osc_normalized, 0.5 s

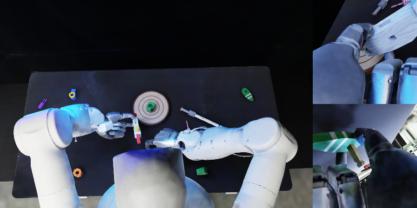R 303 15 33, -29 41 -86, -82 -58 0, 27, tips -46 -76 201, -45 -113 201, -26 -75 100, -5 -78 94, 13 -85 83. L 425 90 113, 14 -99 -10, -37 4 -93, 33, tips -44 76 196, -46 121 198, -25 76 99, -4 79 94, 15 84 84. Camera 67 -8 1231, 36 0 -93, -1 -100 -1

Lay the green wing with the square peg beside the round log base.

[0.001, -0.001, 0.076, 0.000, 0.000, 0.000, 1.00, 0.000, 0.000, 0.000, 0.000, 0.000, 0.000, 0.000, 0.000, 0.000, 0.000, 0.000, 0.000, 0.000, 0.000, 0.000, 0.000, 0.000, 0.000, 0.000, 0.000, 0.000, 1.00, 0.000, 0.000, 0.000, 0.000, 0.000, 0.000, 0.000, 0.000, 0.000, 0.000, 0.000, 0.000, 0.000, 0.000, 0.000]
